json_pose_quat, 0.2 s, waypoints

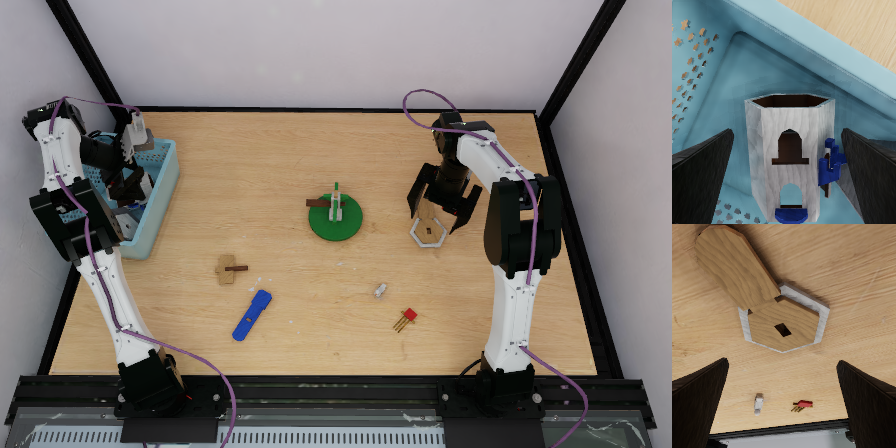R 383 -231 55, -1 1 -100, -46 -89 0, 88. L 476 453 72, 23 -55 -80, -92 -38 -1, 88. Camera -152 0 963, 50 -1 -87, 0 -100 1
{"right": {"position": [0.383, -0.231, 0.055], "rotation": [0.003, -0.971, 0.238, 0.004], "gripper": 0.088}, "left": {"position": [0.476, 0.453, 0.072], "rotation": [0.172, 0.787, -0.530, 0.265], "gripper": 0.088}}

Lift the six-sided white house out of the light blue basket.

{"right": {"position": [0.383, -0.231, 0.040], "rotation": [0.003, -0.971, 0.238, 0.001], "gripper": 0.089}, "left": {"position": [0.478, 0.449, 0.066], "rotation": [0.170, 0.787, -0.528, 0.270]}}
